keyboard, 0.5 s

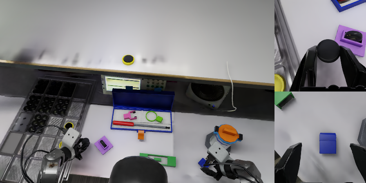R 283 761 201, -34 87 36, 75 1 67, 67. L -206 759 283, 40 65 65, 87 -4 -49, 28. Camera 820, 1 82 58, 100 -1 0

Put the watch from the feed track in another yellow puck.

L> a88 f14 s40 q12 x28
